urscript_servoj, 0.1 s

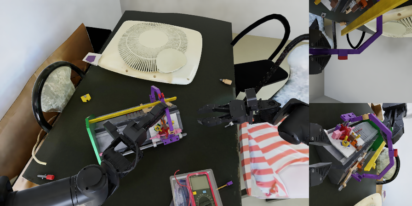R joints -41 -68 59 -94 -54 -2 48, 494 -163 115, 24 87 -42, 96 -26 0, 36. L joints -65 58 -98 -129 154 -29 -16, 491 -1 216, 66 -75 0, 0 0 100, 12. Camera 142 78 750, 57 -8 -82, -13 -99 0
servoj([-0.7203, -1.1844, 1.0324, -1.6420, -0.9416, -0.0282, 0.8331]) # right
rq_move(169) # right
servoj([-1.1411, 1.0191, -1.7045, -2.2495, 2.6855, -0.5075, -0.2795]) # left
rq_move(226) # left

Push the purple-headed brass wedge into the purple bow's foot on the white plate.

rq_move(168) # right
servoj([-1.1441, 1.0137, -1.7090, -2.2240, 2.6761, -0.4840, -0.2824]) # left
rq_move(255) # left
